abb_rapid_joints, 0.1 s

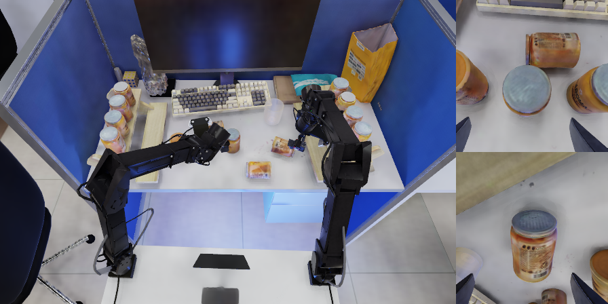R joints 2 117 104 -63 -8 112, 450 -251 110, 19 13 -97, -94 31 -14, 87. L joints -43 105 77 -27 -37 -44, 398 79 118, 70 13 -70, 22 -97 4, 87. Camera -181 -23 925, 56 2 -83, 4 -100 1
T_ROB_R: MoveAbsJ [2.4,117.3,103.9,-62.6,-8.0,111.8], vmax, fine, tool0;
T_ROB_R: g_MoveTo 86.8;
T_ROB_L: MoveAbsJ [-42.8,105.4,76.6,-27.5,-37.4,-44.2], vmax, fine, tool0;
T_ROB_L: g_MoveTo 87.4;

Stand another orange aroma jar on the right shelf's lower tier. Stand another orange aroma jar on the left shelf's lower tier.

T_ROB_R: MoveAbsJ [3.3,116.6,98.8,-58.9,-7.5,114.6], vmax, fine, tool0;
T_ROB_R: g_MoveTo 87.8;
T_ROB_L: MoveAbsJ [-43.5,108.7,80.0,-30.5,-39.0,-45.7], vmax, fine, tool0;
T_ROB_L: g_MoveTo 87.8;
